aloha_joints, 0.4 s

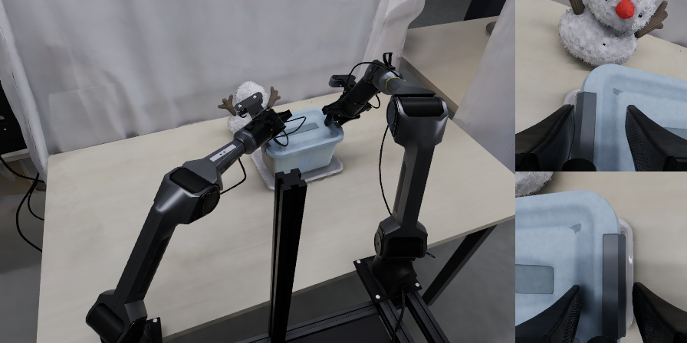R joints -17 111 -86 25 56 -33, 446 -357 145, 36 25 -90, 12 -97 -22, 43. L joints -54 138 -128 37 51 -82, 448 -126 168, 71 -17 -68, 10 -94 33, 43. Camera -323 118 838, 66 -20 -72, -29 -96 0
[-0.941, 2.415, -2.233, 0.645, 0.896, -1.427, 0.44, -0.297, 1.940, -1.505, 0.442, 0.969, -0.567, 0.44]

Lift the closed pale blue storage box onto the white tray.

[-0.953, 2.436, -2.298, 0.612, 0.996, -1.332, 0.44, -0.293, 1.922, -1.553, 0.417, 1.010, -0.523, 0.44]
